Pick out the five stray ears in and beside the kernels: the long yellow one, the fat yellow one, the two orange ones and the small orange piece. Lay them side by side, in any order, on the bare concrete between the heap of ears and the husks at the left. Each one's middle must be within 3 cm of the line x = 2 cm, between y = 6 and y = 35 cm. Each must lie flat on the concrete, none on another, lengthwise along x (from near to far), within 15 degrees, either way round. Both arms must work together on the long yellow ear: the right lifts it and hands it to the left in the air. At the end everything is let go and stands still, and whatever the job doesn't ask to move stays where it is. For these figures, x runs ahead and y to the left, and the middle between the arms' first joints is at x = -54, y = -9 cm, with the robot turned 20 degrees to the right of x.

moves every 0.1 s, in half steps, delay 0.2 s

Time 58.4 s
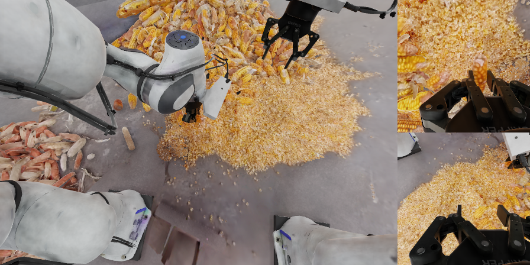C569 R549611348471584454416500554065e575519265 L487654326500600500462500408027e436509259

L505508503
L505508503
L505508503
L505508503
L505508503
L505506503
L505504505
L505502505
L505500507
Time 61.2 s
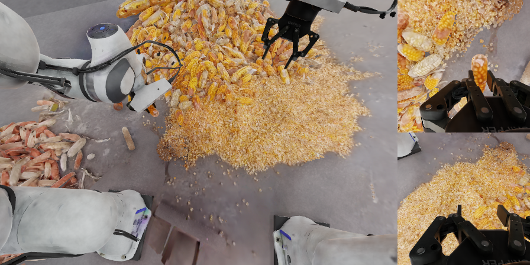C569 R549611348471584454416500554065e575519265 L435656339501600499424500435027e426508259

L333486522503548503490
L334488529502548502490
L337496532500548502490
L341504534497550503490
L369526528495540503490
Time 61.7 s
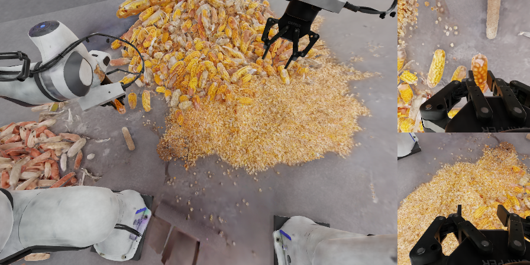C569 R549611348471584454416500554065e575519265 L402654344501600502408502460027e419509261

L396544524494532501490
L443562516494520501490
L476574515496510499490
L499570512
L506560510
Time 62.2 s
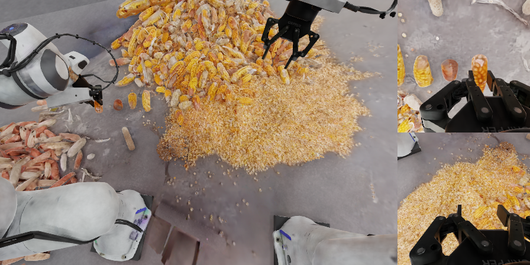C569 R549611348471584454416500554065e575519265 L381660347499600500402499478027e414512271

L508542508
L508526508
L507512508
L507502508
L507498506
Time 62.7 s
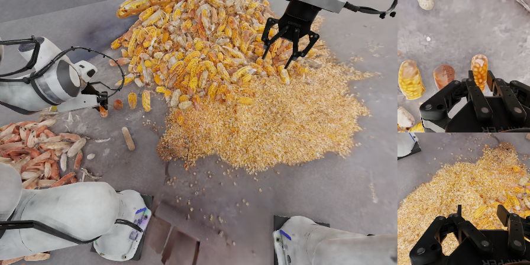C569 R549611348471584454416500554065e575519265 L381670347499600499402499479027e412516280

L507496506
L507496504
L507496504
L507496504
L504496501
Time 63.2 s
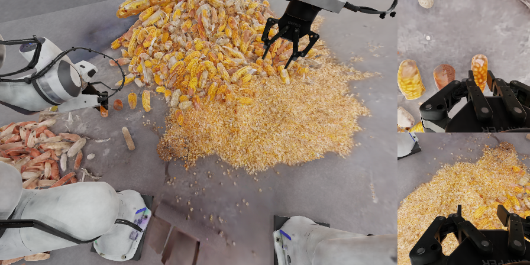C569 R549611348471584454416500554065e575519265 L382670348499600500402499479027e412517280

L502496500
hold
hold
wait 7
L502498498500500500514
L502498498500500500511
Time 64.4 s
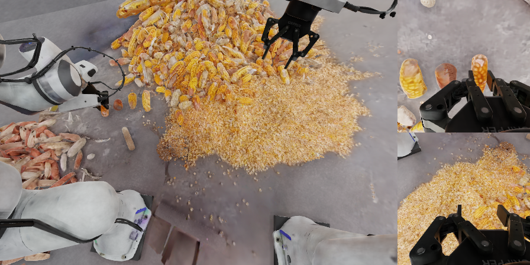C569 R549611348471584454416500554065e575519265 L382670348500600500402500479027e412517280

L503500497500500500511
L503500497500500500505
L503500497
L501502496
L501502496
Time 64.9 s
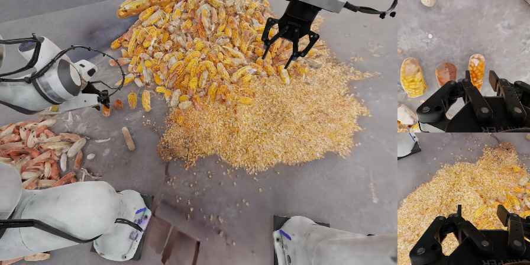C569 R549611348471584454416500554065e575519265 L382669348500600500402500479038e412516280

L501502496
L501500496
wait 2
L500470500
L500442500
L524414495
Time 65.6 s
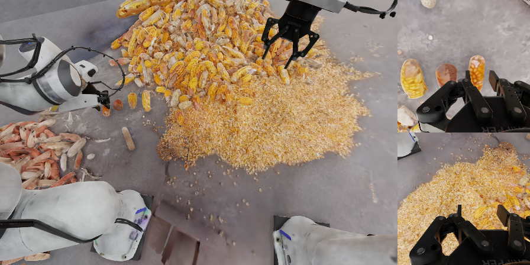C569 R549611348471584454416500554065e575519265 L382669348500600500402500479038e413515278

L548396486
L595416476
L632444468498496502500
L658474463498496502507
L664494463495496503507
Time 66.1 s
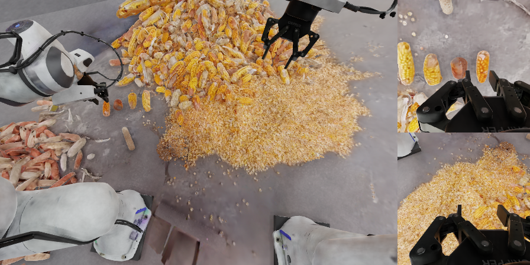C569 R549611348471584454416500554065e575519265 L393655348501600502402502479038e417511267

L661500466495496503509
L656500471497496505500
L655498475499496504506
L655496477501494504500
L655494477501494504506
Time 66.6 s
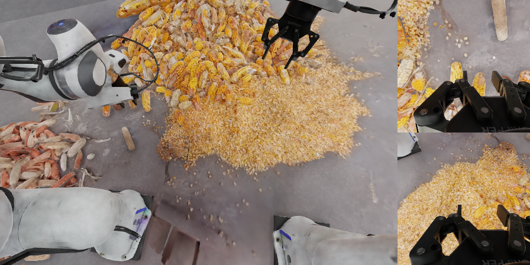C569 R549611348471584454416500554065e575519265 L425655341502600500403502477047e424508259

L656494479502494502500
L654494481502494502505
L651494482502494502500
L631494490502494502500
L611496498
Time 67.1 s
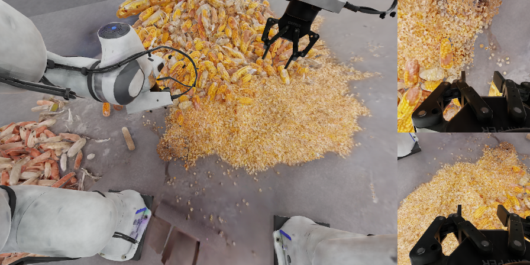C569 R549611348471584454416500554065e575519265 L455654335500600500403500475055e429508256

L570500507
L536504512
L515508514
L509510514
L509510514
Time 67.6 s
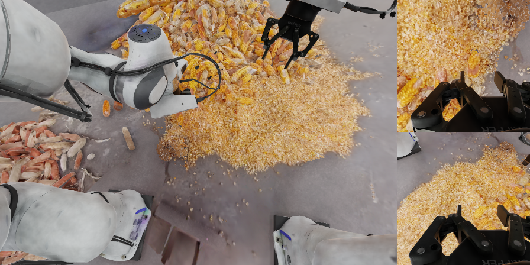C569 R549611348471584454416500554065e575519265 L468653333501600502403501474056e431508255

L509510514
L508510512
L506508510
L503506507
hold
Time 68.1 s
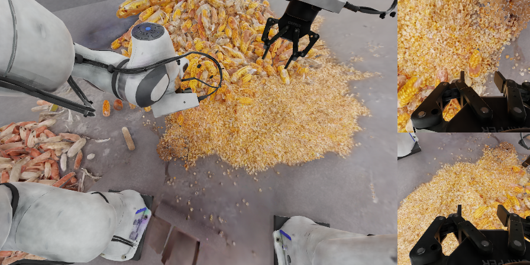C569 R549611348471584454416500554065e575519265 L469654335500600501404500473056e432508258

hold
L499494496
L499494496
L499494496
L497494495
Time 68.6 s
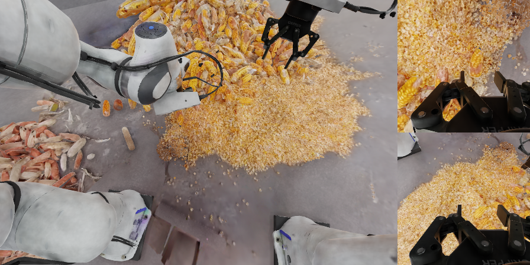C569 R549611348471584454416500554065e575519265 L469655336500600500404500473056e432509260

L497494497
L497494497
L497494497
L495524503500498498500
L496556509
L495576511500496498500
L501592515
L506588511
L510578510
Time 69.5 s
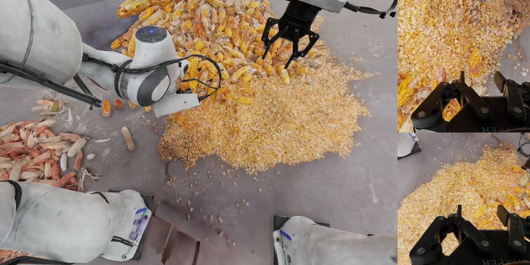C569 R549611348471584454416500554065e575519265 L467659336499600501404499472056e433510264

L512558513
L513542515
L513532515
L513530513
L513530513
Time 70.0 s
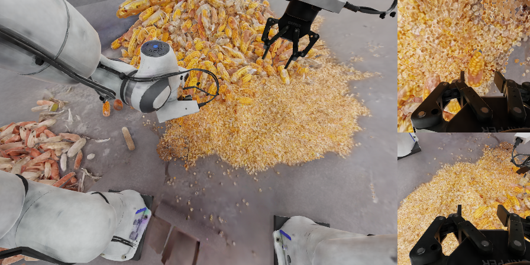C569 R549611348471584454416500554065e575519265 L467667336499600499404499471056e434513272

L514532511
L512530511
L512528511
L512524511
L512522513
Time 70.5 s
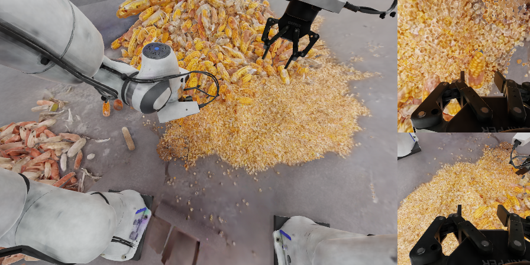C569 R549611348471584454416500554065e575519265 L467669336499600500404499471056e434514274

L512522513
L512522513
L510520508500500498460
L507516506500500498460
L505510503500500500460
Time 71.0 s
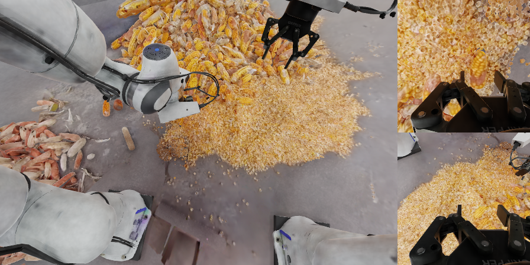C569 R549611348471584454416500554065e575519265 L468671337500600500404500471055e435514276

L502502502500500500461
L500496500500500500471
L500496500500500500471
L500496500500500500471
hold
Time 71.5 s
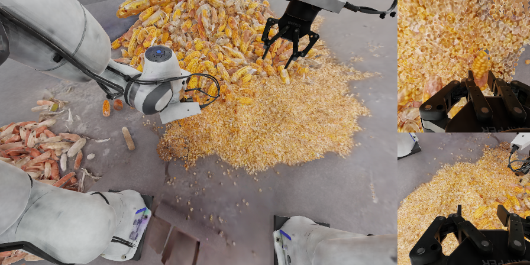C569 R549611348471584454416500554065e575519265 L469672337500600500404500471029e435515278

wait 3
L498476498
L499454496
L499426496
L497398495
L492390492
L486394489
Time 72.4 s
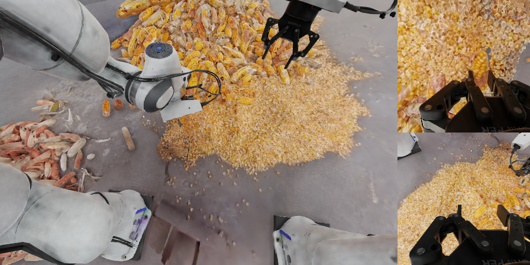C569 R549611348471584454416500554065e575519265 L470667339501600500404501471029e435514274

L485424484
L485454482
L486478479
L486490479
L488492479
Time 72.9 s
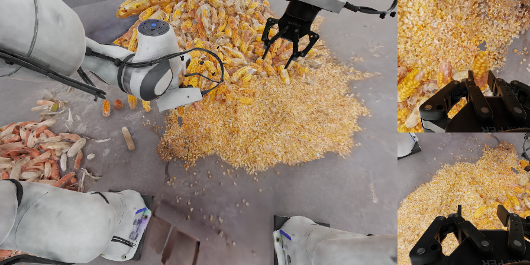C569 R549611348471584454416500554065e575519265 L470655340500600502404500471029e433510263

L488492481
L489490485
L490488488
L495488493
L499492496
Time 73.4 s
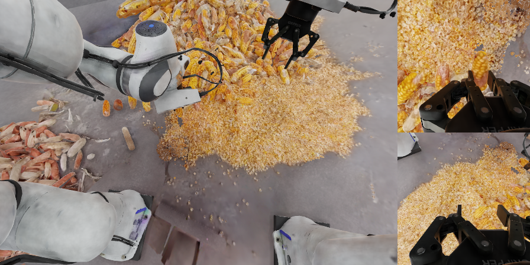C569 R549611348471584454416500554065e575519265 L469655338500600500404500471028e432509262

hold
hold
L502504502
L502504502
L502504502
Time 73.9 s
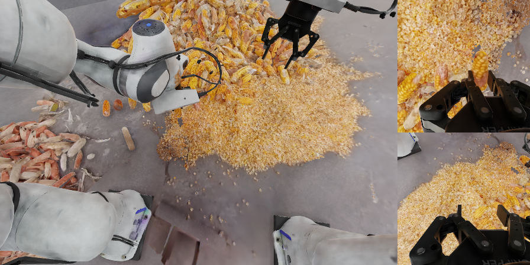C569 R549611348471584454416500554065e575519265 L468653337500600500404500472028e431509260

L502504502
L502504502
L502504502
L502504502
L502504502
L472504506
L441504509
L392504515500502500490
L357502517
L334498519502504500490
L326494517
L329490515506504499490
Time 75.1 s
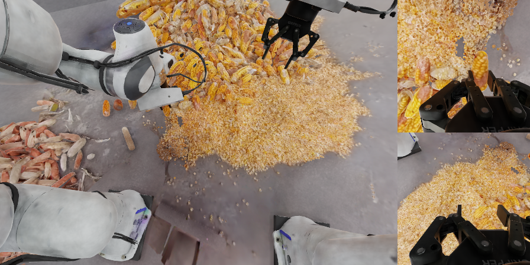C569 R549611348471584454416500554065e575519265 L450655340500600498404499472028e428509260

L331488514506504499490
L333488514506506499490
L334488517506506501490
L334488521506506501490
L332490526505506503490
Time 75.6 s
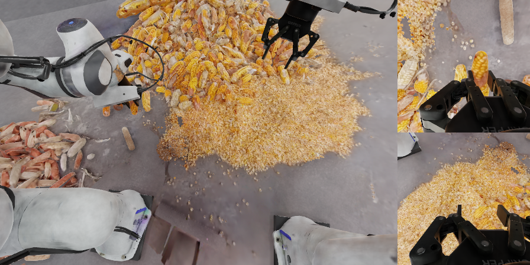C569 R549611348471584454416500554065e575519265 L416655342501600498403501474028e422509261

L330494530503506503490
L327502531502506502490
L335512531500506502490
L346522531498506502490
L383546527
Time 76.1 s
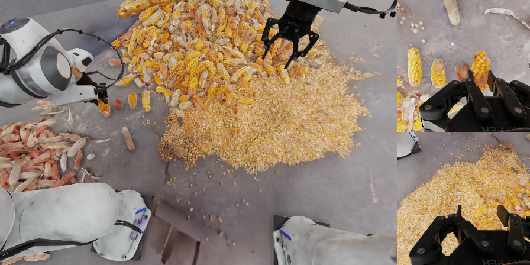C569 R549611348471584454416500554065e575519265 L384653345501600502403501477028e416510264

L417568525
L454580521
L475584521
L487574520
L492560519
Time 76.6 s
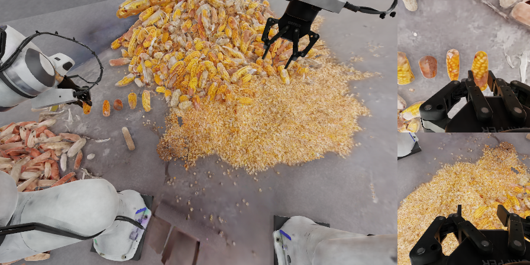C569 R549611348471584454416500554065e575519265 L369662346502600499402501479028e410514274

L492542517
L490530516
L489518514
L491510514
L491506514
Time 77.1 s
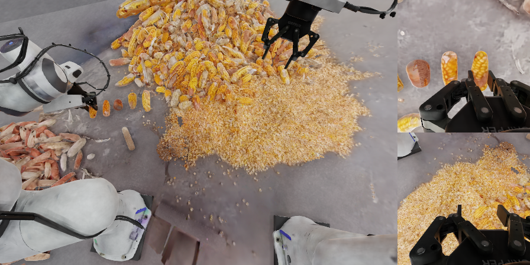C569 R549611348471584454416500554065e575519265 L369670347501600498402501479028e408518282

L493504515
L493504513
L493506513
L494506509
L494506507
L497504503
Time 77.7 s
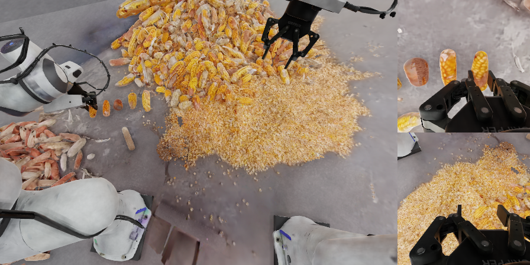C569 R549611348471584454416500554065e575519265 L368670348501600500402501479028e408519283

hold
hold
hold
hold
L500498498500500500514
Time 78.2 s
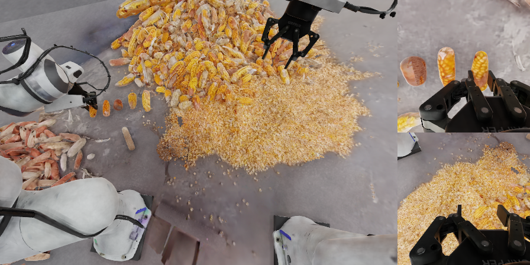C569 R549611348471584454416500554065e575519265 L368671349500600500402500479028e407519284

L500498498500500500511
L500498498500500500511
L500498498500500500506
hold
hold
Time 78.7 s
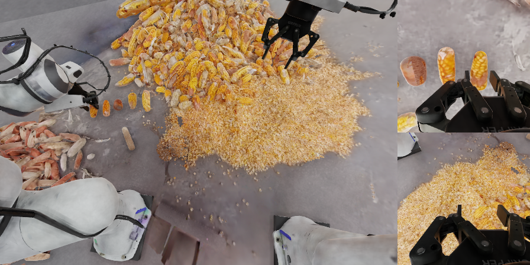C569 R549611348471584454416500554065e575519265 L368671349500600500402500479039e408519283

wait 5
L500472498
L500446498
L508412500
L515384495
L534372493
L549370492
L566378490
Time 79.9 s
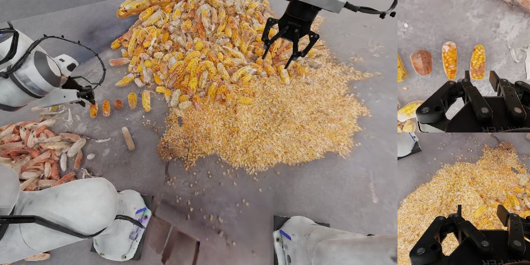C569 R549611348471584454416500554065e575519265 L369659351501600502402501480039e410515275

L574390488
L569408487495498503500
L561422485495498503500
L538452484495496503500
L520474482495496505500
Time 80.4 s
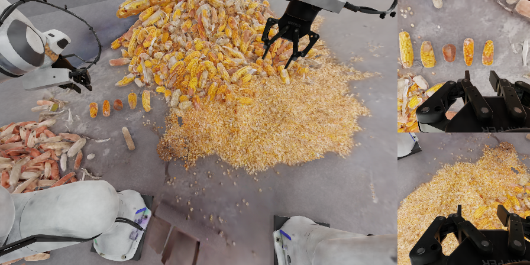C569 R549611348471584454416500554065e575519265 L380639353502600502402503481039e416509261

L506492481495496505500
L502500482495498505500
L502500484495498505500
L501498486495498505500
L502496490495498503500
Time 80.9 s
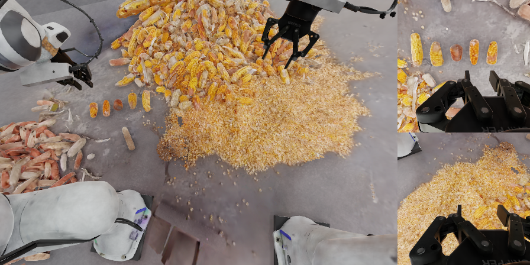C569 R549611348471584454416500554065e575519265 L383636352502600502402502480039e417508257

L504494493
L501494494
L498494498
hold
hold
